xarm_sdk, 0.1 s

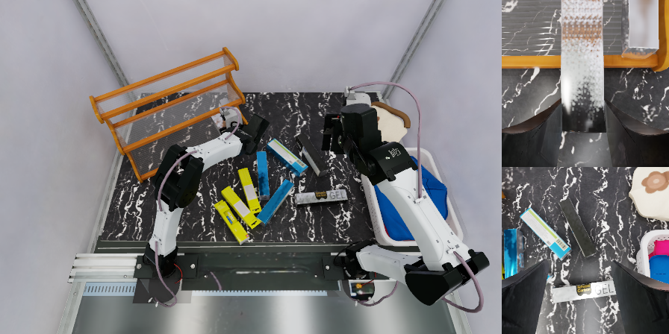R 302 -219 303, 84 0 -54, -1 -100 -1, 68. L 449 105 80, 71 43 -56, 51 -86 -2, 41. Camera -170 9 941, 51 2 -86, 1 -100 -2
right.set_servo_cartesian([301.7, -219.4, 303.3, -179.1, -57.4, -1.2])
right.set_gripper_position(686)
left.set_servo_cartesian([449.2, 105.3, 79.9, -177.5, -56.0, 28.4])
left.set_gripper_position(417)

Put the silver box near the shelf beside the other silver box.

right.set_servo_cartesian([301.7, -219.4, 303.3, -179.0, -57.5, -1.3])
right.set_gripper_position(682)
left.set_servo_cartesian([513.9, 124.6, 88.0, -182.0, -58.3, 31.2])
left.set_gripper_position(309)
